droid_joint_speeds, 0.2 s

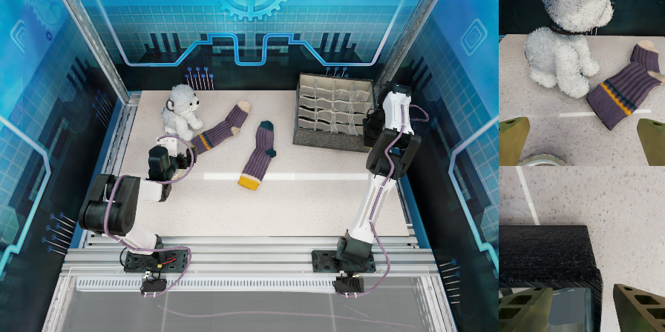R joints -19 138 129 -80 1 81, 444 -454 86, 0 0 -100, -99 16 0, 51. L joints -6 90 23 45 1 -3, 394 265 101, 92 -10 -38, -9 -99 5, 93. Camera -174 3 956, 50 0 -87, 0 -100 0

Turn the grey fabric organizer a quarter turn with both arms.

[0.00, -0.02, -0.03, 0.02, -0.02, 0.01, 0.46, 0.00, 0.00, 0.00, 0.00, 0.00, 0.00, 0.00]
